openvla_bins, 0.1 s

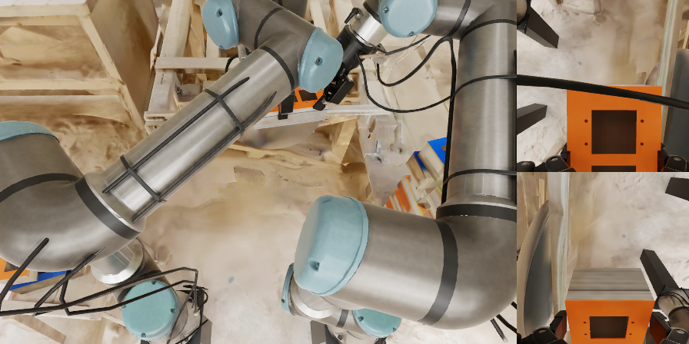R 125 -184 729, -49 55 68, 18 83 -54, 87. L 50 -162 736, 1 53 85, -18 -83 53, 78. Camera 937, 0 -54 -84

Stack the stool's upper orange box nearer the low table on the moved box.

128 128 128 128 128 128 255 128 128 128 128 128 128 175
